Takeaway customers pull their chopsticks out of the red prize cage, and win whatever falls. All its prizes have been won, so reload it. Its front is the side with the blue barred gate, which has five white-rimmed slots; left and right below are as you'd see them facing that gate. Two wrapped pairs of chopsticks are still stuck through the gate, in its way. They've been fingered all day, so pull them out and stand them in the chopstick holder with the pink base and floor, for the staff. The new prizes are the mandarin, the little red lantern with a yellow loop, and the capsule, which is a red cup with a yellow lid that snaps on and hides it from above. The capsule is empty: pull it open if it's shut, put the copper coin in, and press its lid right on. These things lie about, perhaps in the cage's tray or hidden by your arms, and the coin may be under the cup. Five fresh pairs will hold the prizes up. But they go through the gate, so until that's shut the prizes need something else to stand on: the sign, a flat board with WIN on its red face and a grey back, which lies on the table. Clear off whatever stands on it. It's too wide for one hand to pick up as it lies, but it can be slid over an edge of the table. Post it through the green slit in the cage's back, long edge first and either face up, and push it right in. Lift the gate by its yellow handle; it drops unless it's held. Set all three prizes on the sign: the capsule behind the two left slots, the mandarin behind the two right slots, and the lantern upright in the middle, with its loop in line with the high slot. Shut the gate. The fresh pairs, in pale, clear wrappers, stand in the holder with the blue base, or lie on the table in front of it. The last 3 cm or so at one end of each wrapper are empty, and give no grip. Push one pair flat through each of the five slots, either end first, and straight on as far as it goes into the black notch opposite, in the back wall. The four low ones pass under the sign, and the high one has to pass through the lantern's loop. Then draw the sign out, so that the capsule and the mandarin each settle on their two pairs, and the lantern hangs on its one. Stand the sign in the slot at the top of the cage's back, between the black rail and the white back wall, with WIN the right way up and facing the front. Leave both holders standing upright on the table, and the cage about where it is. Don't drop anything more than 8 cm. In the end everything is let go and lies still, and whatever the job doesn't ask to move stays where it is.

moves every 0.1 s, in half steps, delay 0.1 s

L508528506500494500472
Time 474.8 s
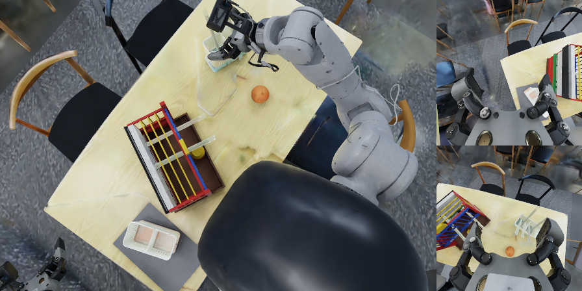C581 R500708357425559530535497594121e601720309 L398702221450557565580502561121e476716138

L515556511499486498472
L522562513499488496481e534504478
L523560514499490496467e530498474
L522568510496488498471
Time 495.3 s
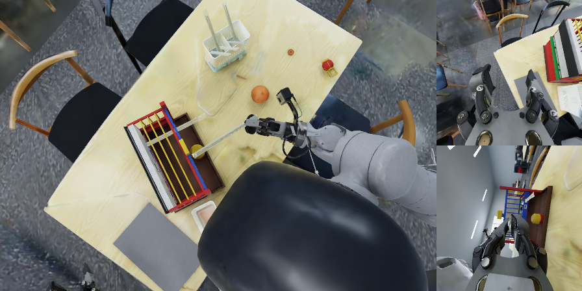C581 R523749309401494516497599515003e633709255 L413721208456550575586500551069e503703114

R502460472531472502500
R502458472531472502500
R502460472531472502500
R502460469531472502500e509494519
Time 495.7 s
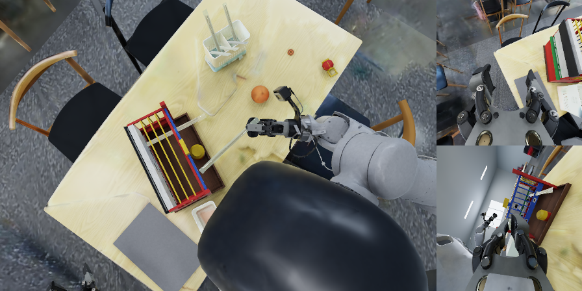C581 R523741303401491495490593535003e636707261 L413721208456550575586500551069e503703114

R502460469531472502500e506494519
R499458472530474504500
R499460472530474504500
R500462466531472502500
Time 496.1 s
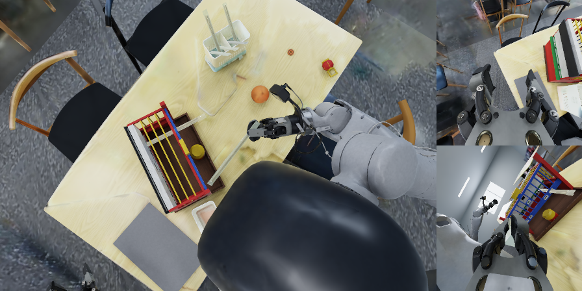C581 R523734297403492477481585549003e638705265 L413721208456550575586500551069e503703114

R500462466531472502500
R497464466531472502500
R495466464532472504500e497504527
R491466463531472505500e494508527
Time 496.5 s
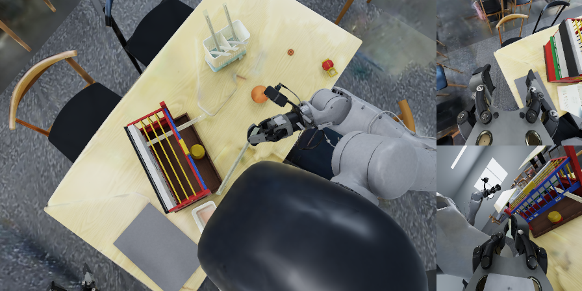C581 R523727289411499455468571562003e639704272 L413721208456550575586500551069e503703114

R488466462531472505500
R487470461532472504500
R487470458532472504500
R485472458530472504500
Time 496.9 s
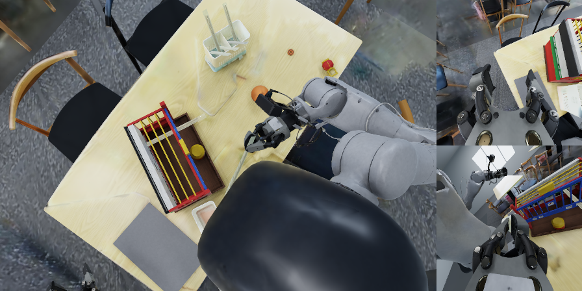C581 R521721282420508440454556569003e637705280 L413721208456550575586500551069e503703114

R483474456530472504500
R481478453532472504500
R478480450532470504500
R474482449531470505500
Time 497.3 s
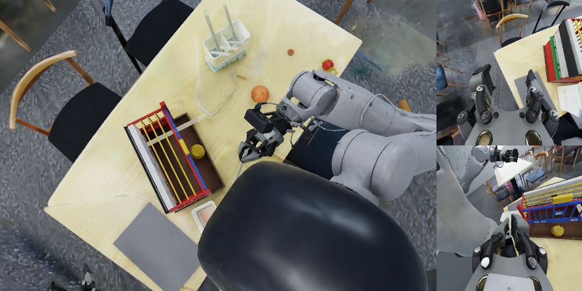C581 R517717273433520429440541569003e632706291 L413721208456550575586500551069e503703114

R473484447532470504500e448514574
R471486446532472504500
R468486445532472507500
R467488444531470505500
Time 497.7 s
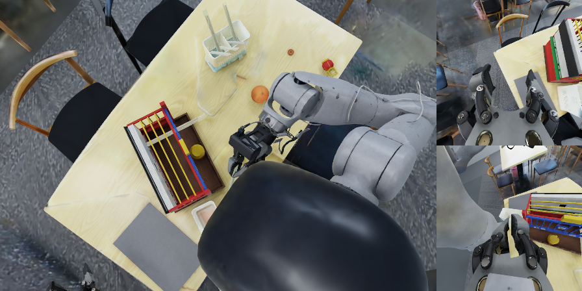C581 R511715262446535423427525563003e620709305 L413721208456550575586500551069e503703114

R467488444531470505500
R466486445532470507500
R466484445532470507500
R463482445531470508500
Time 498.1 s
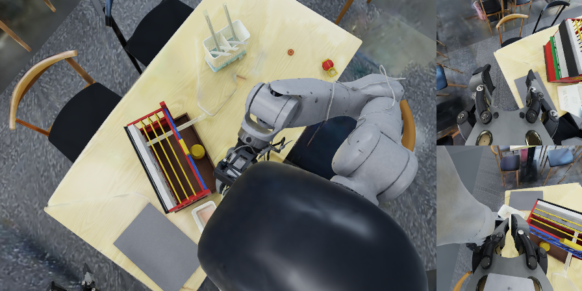C581 R506714253460550423416514553003e602712317 L413721208456550575586500551069e503703114

R461482443531472508500e353490541
R462482441529472506500e351470536
R464486446532470507500
R463498445529470506500
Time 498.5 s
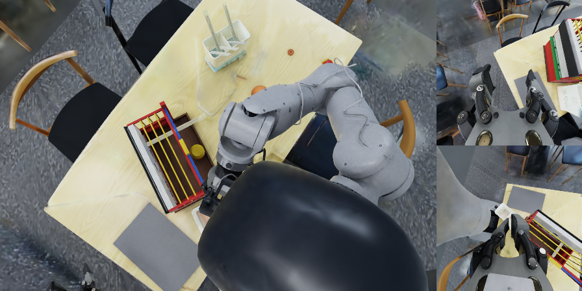C581 R498712241474567430406500535003e571710323 L413721208456550575586500551069e503703114

R463508445528472505500e374456495
R477538464518482503500e440464507
R486562491508492503500
R498564504
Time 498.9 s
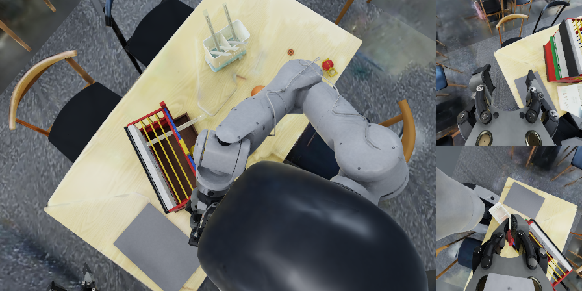C581 R492718234480575436403493522003e556706323 L413721208456550575586500551069e503703114

R501564504e527496513
R500570506e527492516
R501566513
R502558509
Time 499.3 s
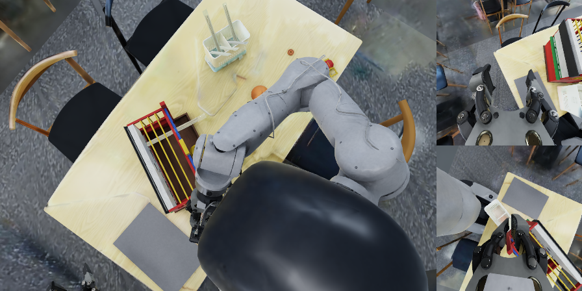C581 R492731235481575436403493522003e561707324 L413721208456550575586500551069e503703114

R501550504
R503546503
R501536502e508502501
R501530502e505500503
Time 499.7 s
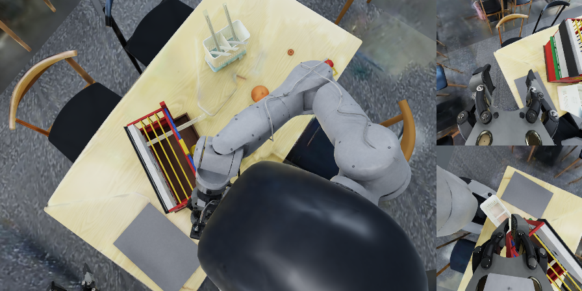C581 R492739235481574436403494522003e564709323 L413721208456550575586500551069e503703114

R501520504
R501516504
R501516502
R501518502
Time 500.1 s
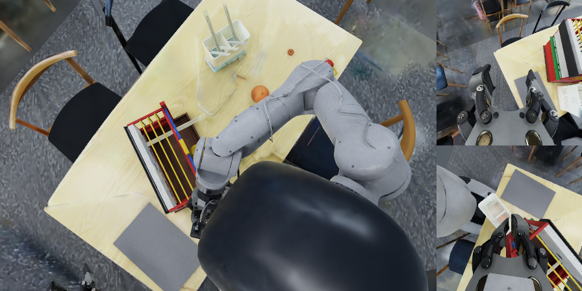C581 R491742236481575436403494522003e565709323 L413721208456550575586500551069e503703114

R503516500
R503514500
R503514500
R501512502
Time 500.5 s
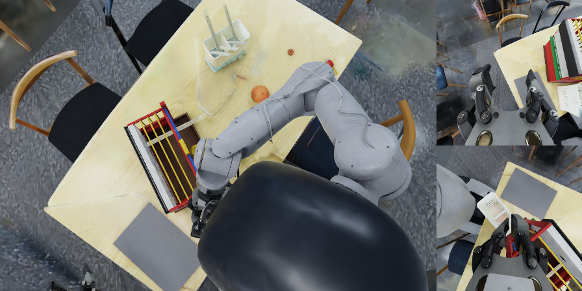C581 R492744236481575436403494522003e565710323 L413721208456550575586500551069e503703114

R501508502502500499523
R501504502502500499523
R501502502500500500517
hold
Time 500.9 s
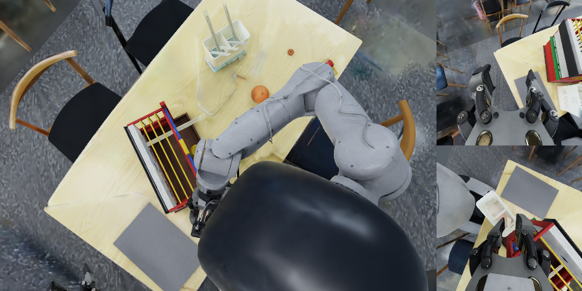C581 R492745236481575437403494522025e566711322 L413721208456550575586500551069e503703114

hold
hold
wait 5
R503468513
R507434523
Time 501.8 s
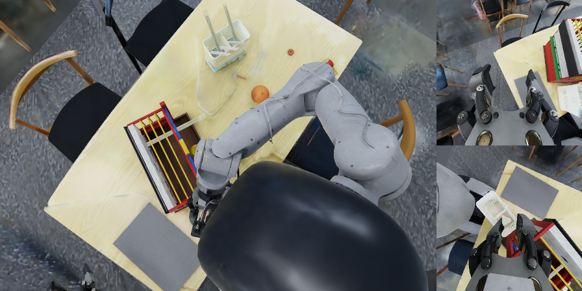C581 R493744237482575436402495521025e567709324 L413721208456550575586500551069e503703114

R502412533493510501500
R499410533484516500500
R499422530477522498500
R498430525475526498500
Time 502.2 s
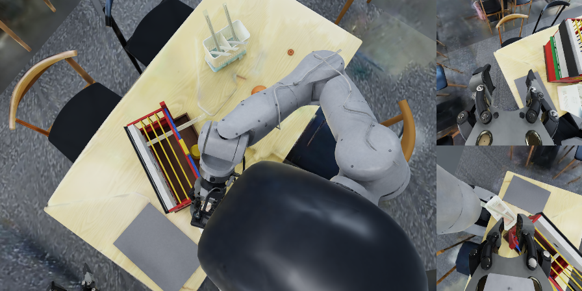C581 R493726242476568430405498531025e571704328 L413721208456550575586500551069e503703114

R501438523473528497500
R501440520473528497500
R503448521470528496500
R503454524470526496500
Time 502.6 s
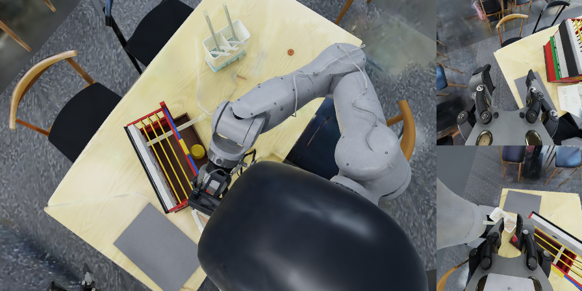C581 R493713245463552423413508548025e582700331 L413721208456550575586500551069e503703114

R504470529472526495500
R502478530472528495500e571488494
R503492531472528495500e576486490
R505500533472526495500
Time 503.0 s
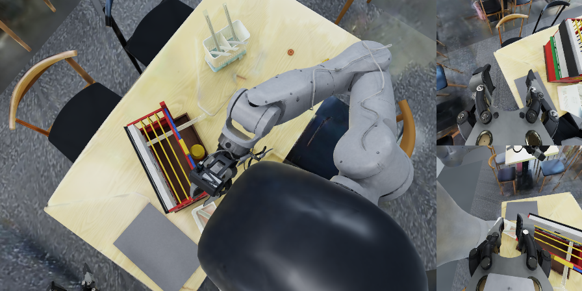C581 R492707251449537422423521560025e596697331 L413721208456550575586500551069e503703114

R506514537472526492500
R506524540472528492500
R505538543471528494500
R507548544471526494500
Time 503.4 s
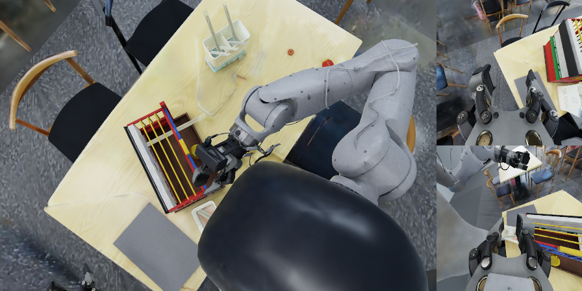C581 R493709258435521427436536568025e608691329 L413721208456550575586500551069e503703114

R507556547471526491500
R507558547471526491500
R505558546472526492500
R507558544471526494500
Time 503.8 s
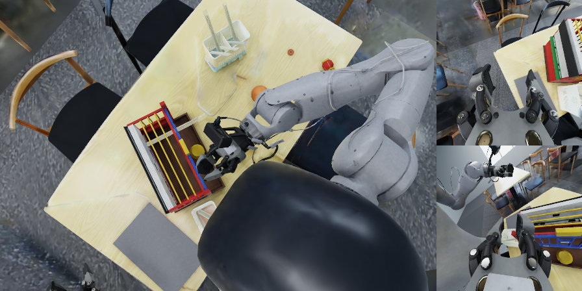C581 R493718268423509437450552569025e614688327 L413721208456550575586500551069e503703114

R507556544471526494500
R505558546471526494500
R504554544469526495500
R503552543468526493500
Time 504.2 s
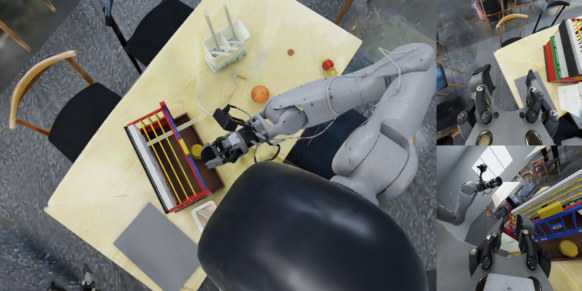C581 R494728278412499452464567565025e617690324 L413721208456550575586500551069e503703114

R504552541469526495500
R503552543469528495500
R503554543469528495500
R503552543469526495500
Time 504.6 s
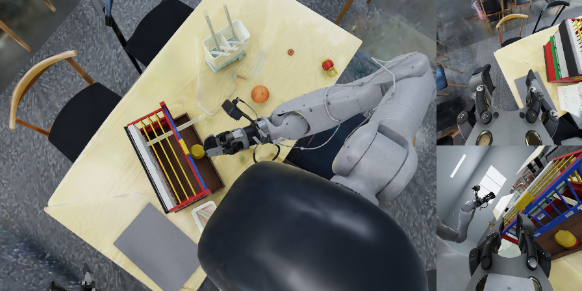C581 R494736286405494468476579556025e617695321 L413721208456550575586500551069e503703114

R503552543469526495500
R503550543470526496500e507540465
R504550541470526496500e505540464
R504550544468528496500
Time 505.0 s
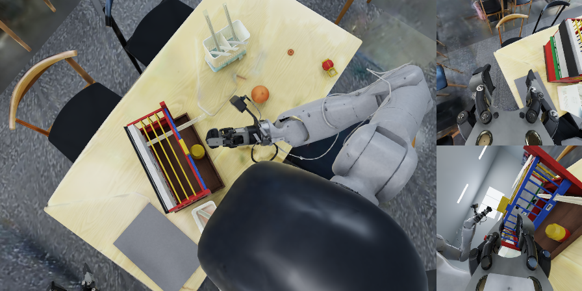C581 R495747296401492490488591539025e618703315 L413721208456550575586500551069e503703114

R501550544469528498500
R501550544470526496500
R503550543470526496500
R503550543470526496500
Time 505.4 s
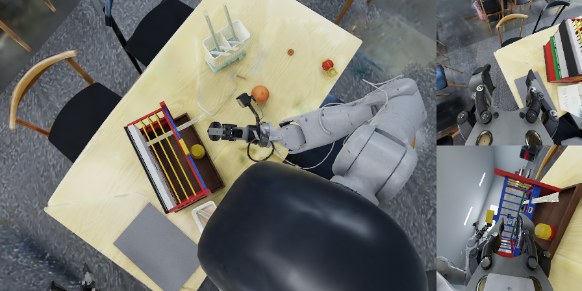C581 R495756306401494511496598520025e617709310 L413721208456550575586500551069e503703114

R500548537470526496500
R499542530475522498500
R498532523480516499500
R492528509489508499500
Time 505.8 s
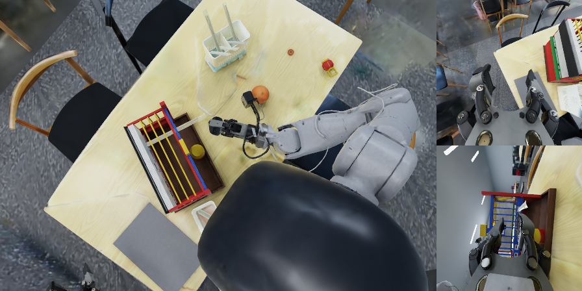C581 R496765313404499527500600503025e616714306 L413721208456550575586500551069e503703114

R485522497e491526474
R485520495497502500500e491526474
R489518496
R490514495
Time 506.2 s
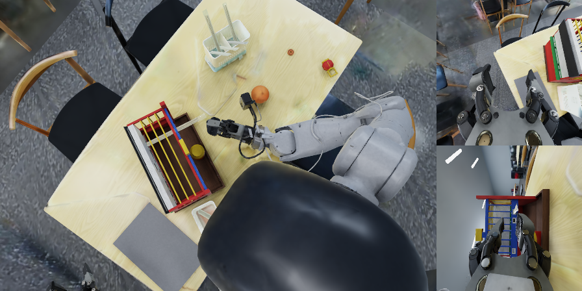C581 R494768313404500529500600501025e614717303 L413721208456550575586500551069e503703114

R490512495
R490512495498502501500
R492512497
R490510495
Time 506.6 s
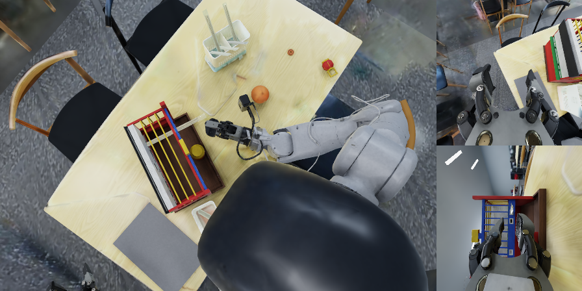C581 R492771313405500530500600500025e613719301 L413721208456550575586500551069e503703114

R493506498
R495502497
hold
R497500497
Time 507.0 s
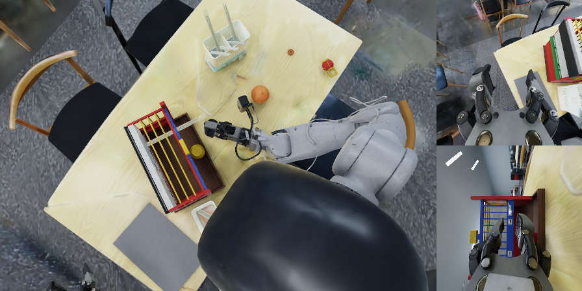C581 R492771313405500530500600501025e612720300 L413721208456550575586500551069e503703114

hold
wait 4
R483500504
R468500509
R465498512
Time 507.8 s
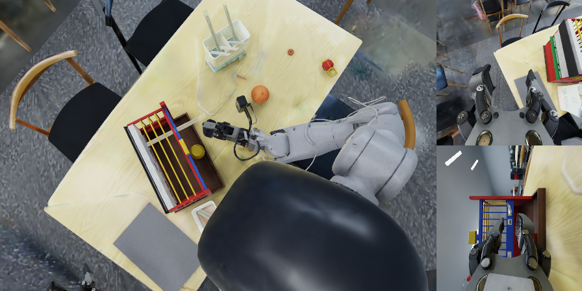C581 R488772313404500529500600500025e610721300 L413721208456550575586500551069e503703114

R480498507
R483500504
R483502504499500498500
R483500504
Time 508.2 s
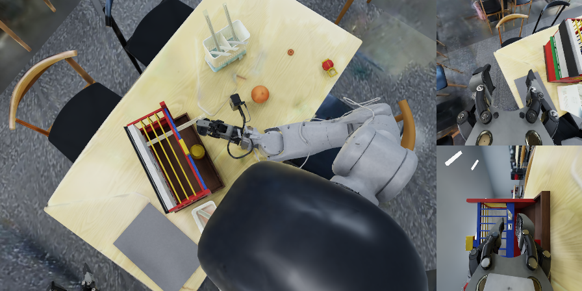C581 R484772314404500529500600500025e607722300 L413721208456550575586500551069e503703114

R485498505
R487500503
R488500505
R488500505
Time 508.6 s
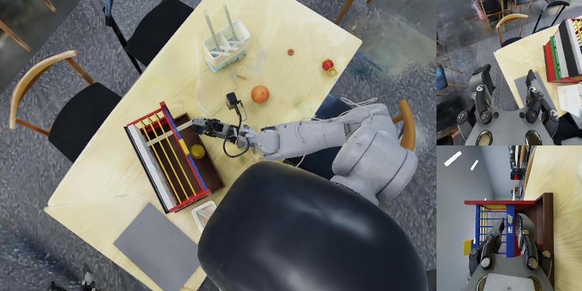C581 R482771315404500529500600500025e605723300 L413721208456550575586500551069e503703114

R488500505
R493500501500500500494
R497500500500500500494
R500502500499500498488
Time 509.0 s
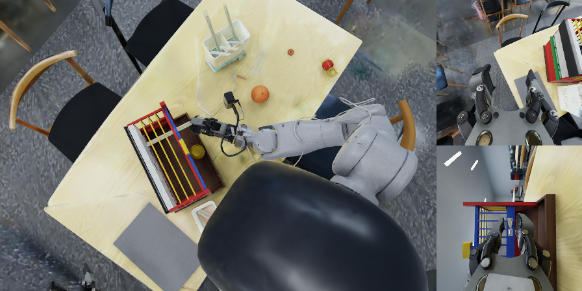C581 R480771315404500529500600500021e604724300 L413721208456550575586500551069e503703114

R500502500499500498488
R500500500500500500490
R500498500500500500493
R501500502500500500495
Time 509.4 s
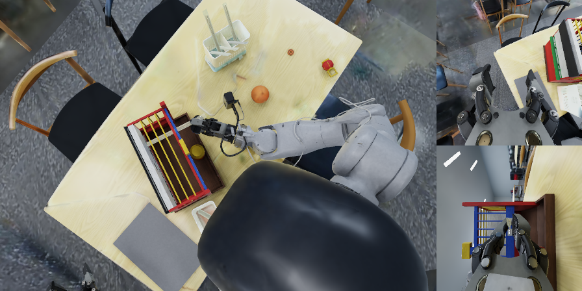C581 R480772315404500530500600499005e604724300 L413721208456550575586500551069e503703114

R501500502500500500495
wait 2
R501500502500500500504
hold
Re503504492
Re503504492
hold
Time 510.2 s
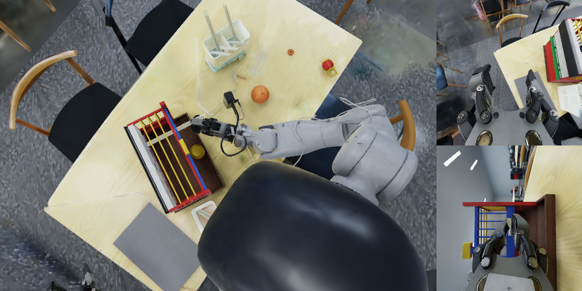C581 R480771316404500529500600499004e605724300 L413721208456550575586500551069e503703114

hold
hold
R523500512
R547500523
R564500534
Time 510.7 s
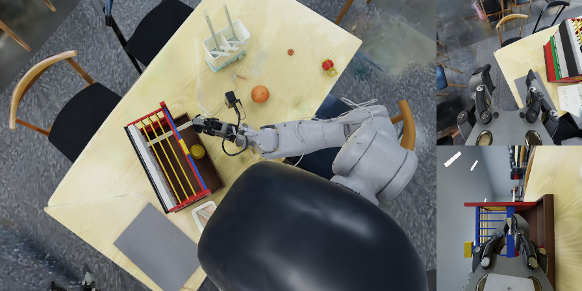C581 R484771318404500529500600499004e607722300 L413721208456550575586500551069e503703114

R568498536
R570496538
R545498524e528480502
R545498524e528482499
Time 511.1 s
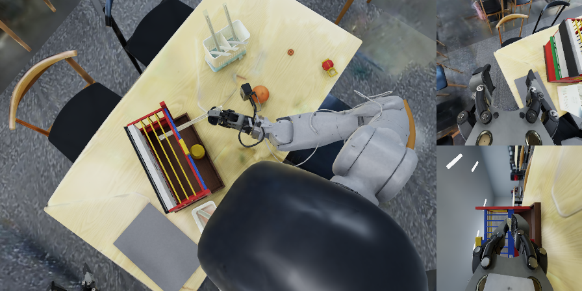C581 R496771324404501529500600499004e614716304 L413721208456550575586500551069e503703114

R556496531
R570498538
R546498526
R543484513510492502500e524476503
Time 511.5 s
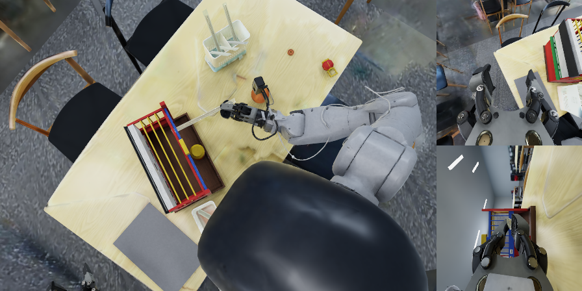C581 R506771329404501530500600499004e620711305 L413721208456550575586500551069e503703114

R551468506517482504500e529468506
R540462494524476503500
R518460481528474505500
R505454472528472508500
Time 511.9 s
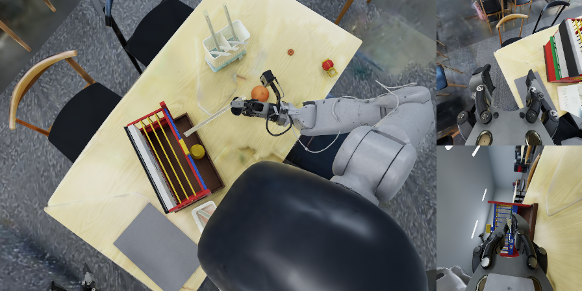C581 R513763327401493513495599514004e623706307 L413721208456550575586500551069e503703114

R504454470527472506500
R504454470527470506500e512482505
R505452469528470508500e516492488
R505452475528474508500
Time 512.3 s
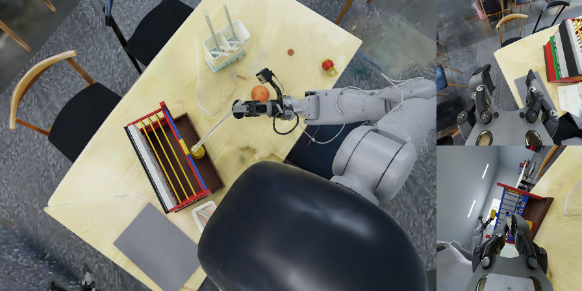C581 R513754320401489489486594531004e625703307 L413721208456550575586500551069e503703114

R505452472525474507500
R502450472526472509500
R502448475525474510500
R502446477525476510500
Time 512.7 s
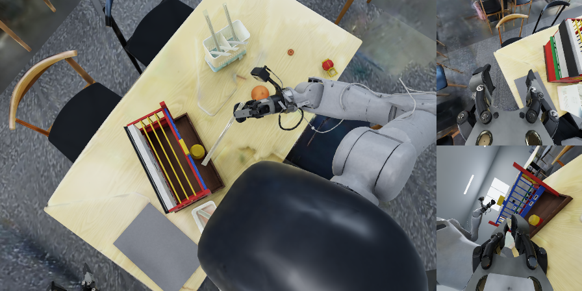C581 R514747314406489469476587542004e627706301 L413721208456550575586500551069e503703114

R502448475528474510500
R502448472528474510500e484534469
R499446474526474512500
R499446474526474512500
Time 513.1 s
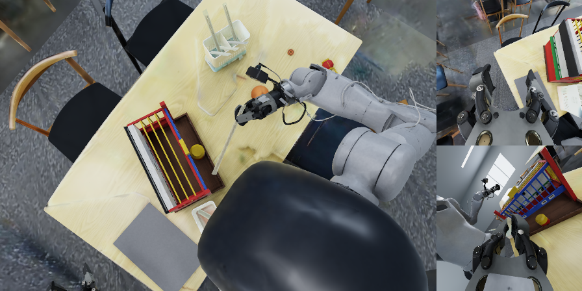C581 R516738307415492448462577552004e626712295 L413721208456550575586500551069e503703114

R500448473528472510500
R499448469528472510500
R500452466529472509500
R498454464529472509500
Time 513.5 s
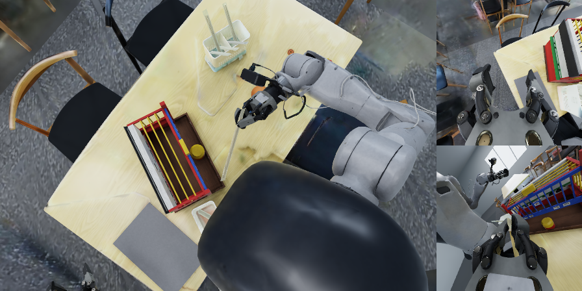C581 R516728300429500430445562556004e622713298 L413721208456550575586500551069e503703114

R498458462532472509500
R497460457532474509500
R498464454532474509500
R496468450533474508500
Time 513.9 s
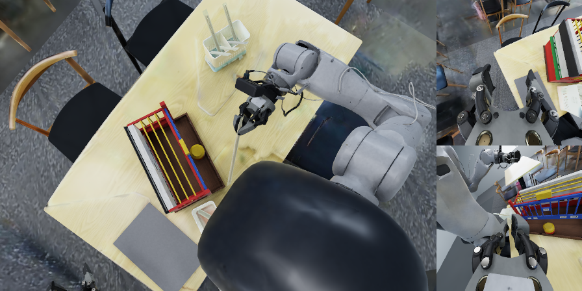C581 R516721292442513419432547556004e620712303 L413721208456550575586500551069e503703114

R495472449533476508500
R492474446535476510500e491472545
R493476443535476510500e489466549
R496480440536476508500
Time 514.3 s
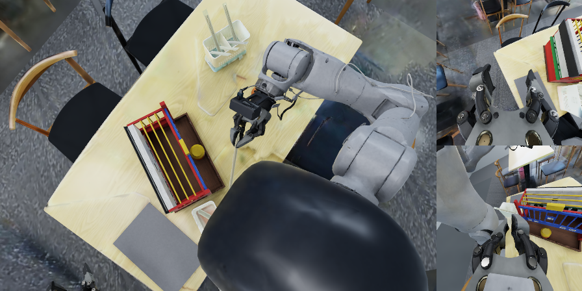C581 R514717282454530416421529554004e616710310 L413721208456550575586500551069e503703114

R493480437535478510500
R489480433533476511500
R487480430533474511500e448476556
R484482427532474509500e436472561
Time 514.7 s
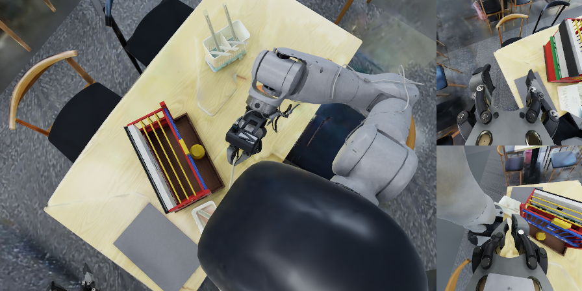C581 R512714269464547419412513546004e609708317 L413721208456550575586500551069e503703114

R487488430532476507500
R491490453521482506500
R487486448517482507500e430492529
R482492439521480506500e404490530
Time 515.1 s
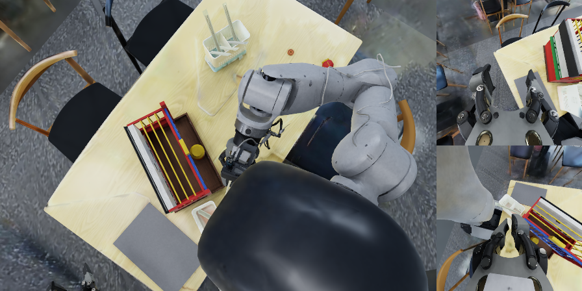C581 R509713258473559424407504536004e594707324 L413721208456550575586500551069e503703114

R486492441521480506500
R484490439521480506500
R481490432521478506500e377486508
R482488434517478507500e390472511
